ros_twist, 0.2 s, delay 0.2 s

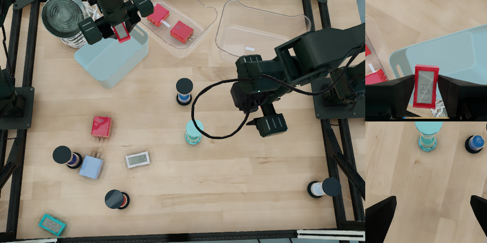R -69 -170 172, -7 33 -94, 97 23 1, 79. L 166 136 131, 0 0 -100, -48 88 -1, 34. Camera -308 -4 909, 27 -2 -96, -4 -100 1

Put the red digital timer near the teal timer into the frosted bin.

right_twist: {linear: {x: 0.000, y: 0.000, z: 0.000}, angular: {x: 0.00, y: 0.00, z: 0.00}}
right_gripper: {position: 0.079}
left_twist: {linear: {x: 0.002, y: -0.004, z: -0.059}, angular: {x: 0.00, y: 0.00, z: 0.00}}
left_gripper: {position: 0.000}
